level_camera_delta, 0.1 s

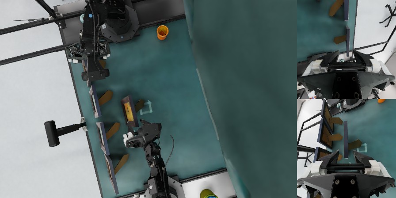R -57 775 -73, -41 66 63, 91 36 22, 53. L -246 711 196, -35 93 -8, -91 -36 -23, 51. Camera 940, 0 100 4, 100 0 0

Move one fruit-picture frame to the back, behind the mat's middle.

R500500500501499500495 L500500500500500500501
